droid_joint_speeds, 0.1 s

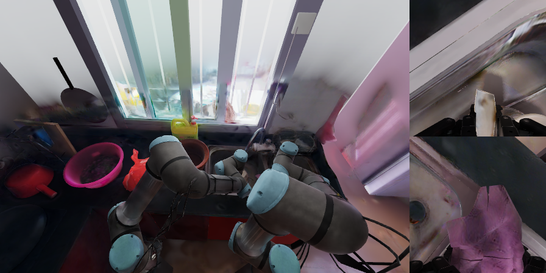R joints 61 -89 129 -129 -90 -68, 421 -385 219, 0 0 -100, -63 77 0, 80. L joints 33 -50 94 -131 -91 -22, 451 -170 90, -5 3 -100, 57 82 0, 25. Camera -99 0 1113, 70 3 -72, 5 -100 1

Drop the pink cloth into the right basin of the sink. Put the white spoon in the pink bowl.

[0.00, 0.00, 0.00, 0.00, 0.00, 0.00, 0.53, 0.00, -0.02, 0.01, 0.01, 0.00, 0.00, 1.00]
